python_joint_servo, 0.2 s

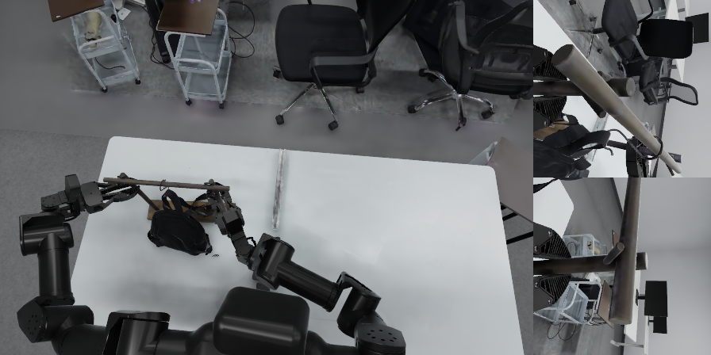R joints -26 -11 68 -98 -29 11 -39, 468 190 290, 85 51 -15, 51 -86 -1, 16. L joints -4 53 8 -65 31 -5 -78, 453 448 287, 50 -77 -39, -84 -54 0, 16. Camera 74 -2 1404, 37 2 -93, 8 -100 1
right.servo_j([-0.452, -0.199, 1.191, -1.706, -0.513, 0.186, -0.672])
right.gripper.move(0.016)
left.servo_j([-0.072, 0.931, 0.140, -1.140, 0.539, -0.093, -1.368])
left.gripper.move(0.016)

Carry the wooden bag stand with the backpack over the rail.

right.servo_j([-0.452, -0.203, 1.195, -1.708, -0.519, 0.195, -0.666])
right.gripper.move(0.000)
left.servo_j([-0.069, 0.930, 0.139, -1.139, 0.536, -0.088, -1.361])
left.gripper.move(0.000)
